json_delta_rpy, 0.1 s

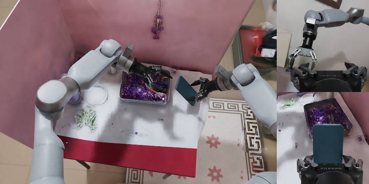R 573 -228 91, 8 60 -80, 96 -27 -11, 86. L 532 -115 232, -35 -91 -21, -90 27 33, 101. Camera 60 2 1151, 42 1 -91, 8 -100 2

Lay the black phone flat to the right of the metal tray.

{"right": {"position": {"x": 4.5, "y": -3.7, "z": -7.1}, "rotation": {"roll": -3.9, "pitch": 0.2, "yaw": 0.9}, "grip": 0.69}, "left": {"position": {"x": -0.2, "y": -0.3, "z": 0.0}, "grip": 1.00}}
